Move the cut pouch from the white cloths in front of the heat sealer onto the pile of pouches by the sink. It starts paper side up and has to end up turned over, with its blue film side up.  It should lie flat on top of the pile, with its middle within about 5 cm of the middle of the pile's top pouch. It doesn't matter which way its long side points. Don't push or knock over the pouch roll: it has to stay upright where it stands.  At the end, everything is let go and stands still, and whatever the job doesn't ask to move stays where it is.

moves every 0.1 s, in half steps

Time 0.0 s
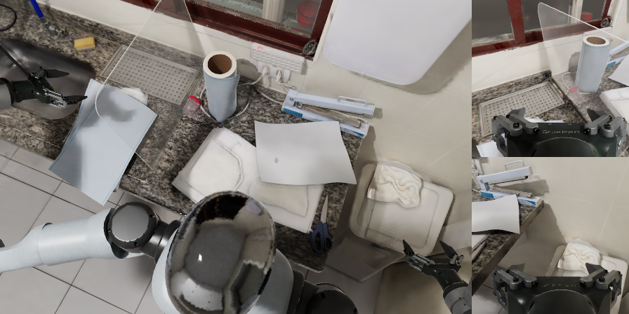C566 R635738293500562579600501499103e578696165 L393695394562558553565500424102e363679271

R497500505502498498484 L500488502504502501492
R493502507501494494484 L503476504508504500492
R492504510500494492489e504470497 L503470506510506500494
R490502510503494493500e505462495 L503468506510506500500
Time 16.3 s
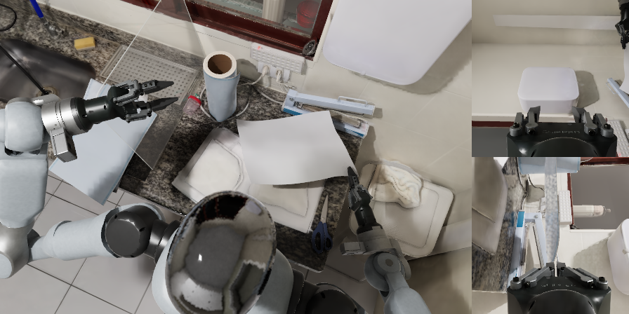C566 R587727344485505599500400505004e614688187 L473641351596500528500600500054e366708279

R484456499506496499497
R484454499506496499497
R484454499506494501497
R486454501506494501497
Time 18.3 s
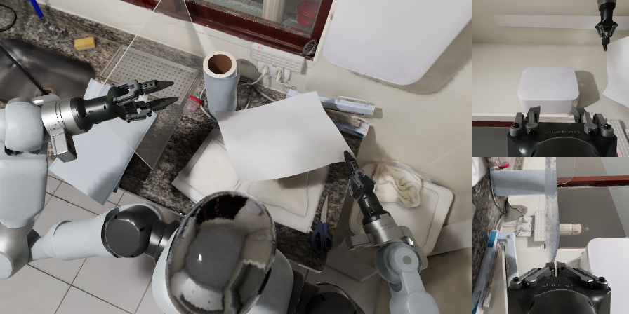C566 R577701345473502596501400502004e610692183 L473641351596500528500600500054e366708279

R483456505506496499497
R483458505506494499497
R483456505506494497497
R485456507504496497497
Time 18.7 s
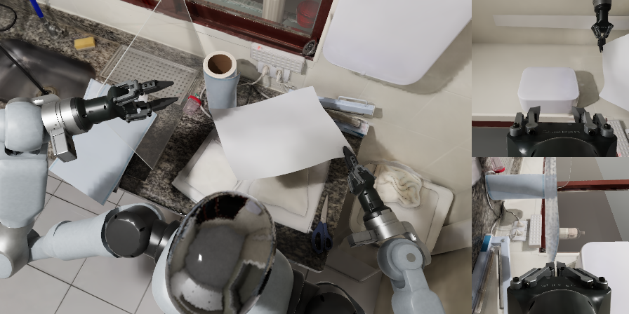C566 R574695346470502595501400502004e611693185 L473641351596500528500600500054e366708279

R483454507506496497497
R483454507506496497497
R483458505506496499497
R483456505506494499497
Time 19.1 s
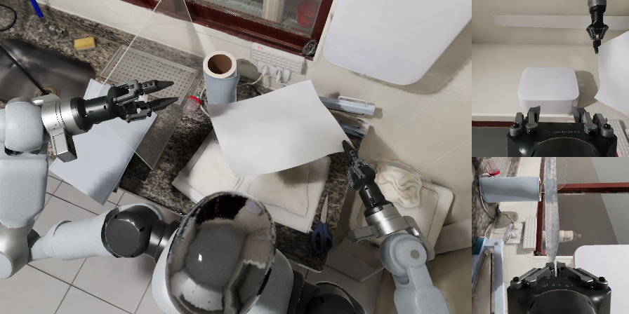C566 R572689347468502595501400502004e614693187 L473641351596500528500600500054e366708279

R485460505504496499497
R487458507506496497497
R485458507506496497497
R485458509506496497497
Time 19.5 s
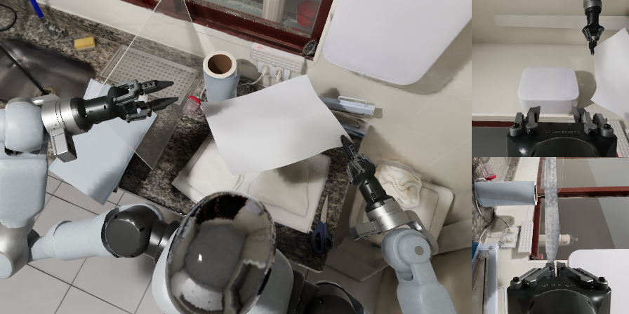C566 R570684348466502594501400502004e617693190 L473641351596500528500600500054e366708279

R487458509506496497497
R487458509504496499497
R487456509
R487456509506496497497
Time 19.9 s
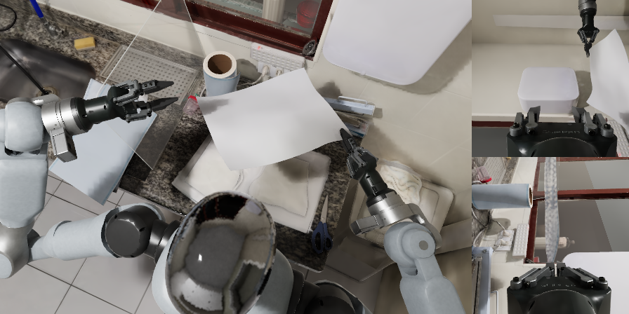C566 R568678350464502593501400502004e620691194 L473641351596500528500600500054e366708279

R487460507506496497497
R489460508506496499497
R487458509506496499497
R488458510
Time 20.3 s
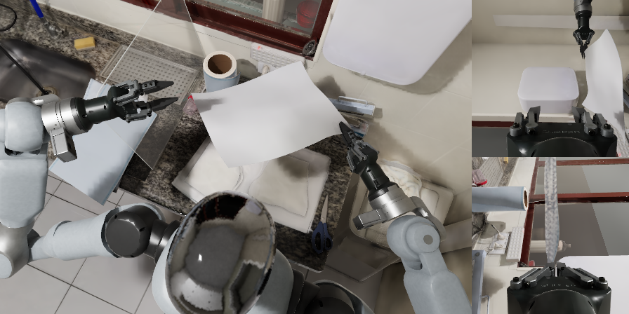C566 R566673352462501592501400502004e623690198 L473641351596500528500600500054e366708279

R488458510
R485458509504496497497
R485458509504496497497
R488456510506496499497
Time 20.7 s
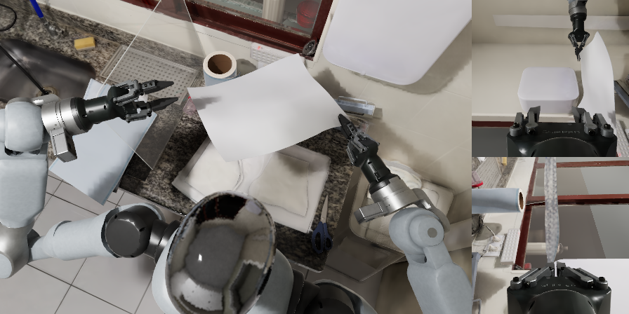C566 R565669354461502592501400502004e626687203 L473641351596500528500600500054e366708279

R487462509506496499497
R490462510506496499497
R488460510
R490458510
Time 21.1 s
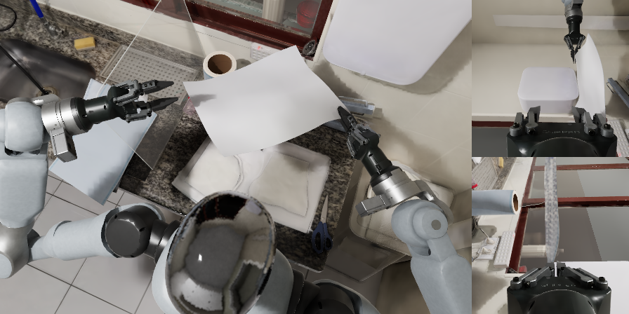C566 R563663357459501591501400502004e629684208 L473641351596500528500600500054e366708279

R488458510504496497497
R488458510504496497497
R488458510506498499497
R486460511506498499497
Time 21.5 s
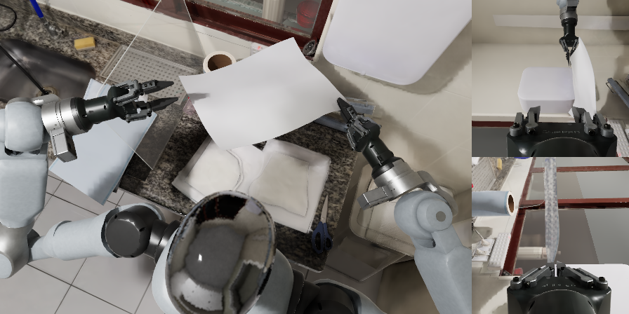C566 R561658359457502590500400502004e631681213 L473641351596500528500600500054e366708279

R488462510506496499497
R490460510504496499497
R488460512
R488458512506498499497
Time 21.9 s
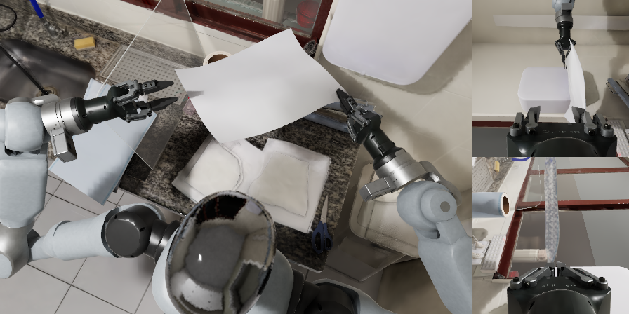C566 R560653362456502590501400502004e633677217 L473641351596500528500600500054e366708279

R488460512506496499497
R488460512
R488460512
R486460511504496499497
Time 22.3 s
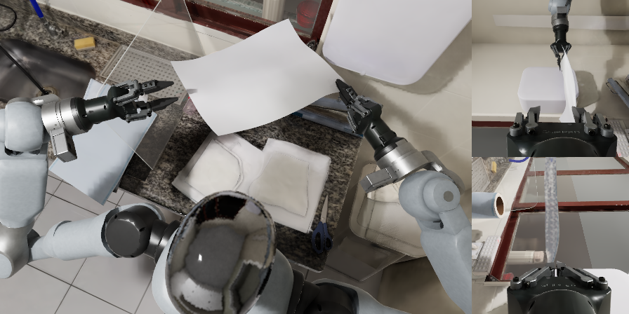C566 R559648365454502589501400502004e634674222 L473641351596500528500600500054e366708279

R488460510
R487460505
R484458499
R483462495
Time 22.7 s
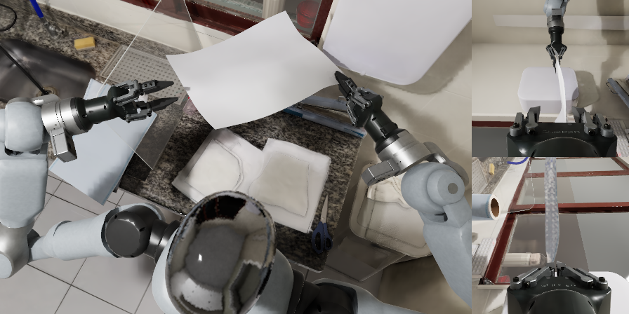C566 R557643366453502588501400502004e634671225 L473641351596500528500600500054e366708279

R489472496
R491482496
R493484497
R493484495
R493484495
